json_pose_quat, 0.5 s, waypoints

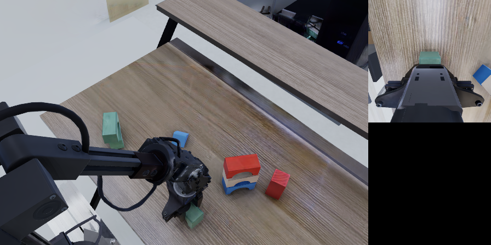R 202 -19 30, 2 0 -100, 100 -4 2, 29. Camera 38 -180 589, 43 43 -79, 71 -70 0
{"arm": {"position": [0.202, -0.019, 0.030], "rotation": [0.006, 0.721, 0.693, 0.005], "gripper": 0.029}}

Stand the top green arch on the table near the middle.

{"arm": {"position": [0.200, -0.021, 0.022], "rotation": [0.001, 0.721, 0.693, 0.001], "gripper": 0.000}}
